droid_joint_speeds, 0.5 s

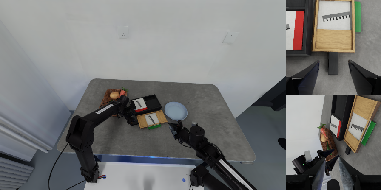R joints 30 38 31 -16 -4 87, 242 -143 213, 74 53 -41, -33 -24 -91, 22. L joints -22 102 73 -37 22 44, 356 88 96, 19 -49 -85, -94 -34 -1, 50. Camera -97 34 851, 67 -1 -74, 2 -100 3

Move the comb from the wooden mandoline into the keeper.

[0.00, 0.00, 0.00, 0.00, 0.00, 0.00, 0.75, -0.02, 0.08, 0.08, -0.05, -0.02, 0.04, 0.43]
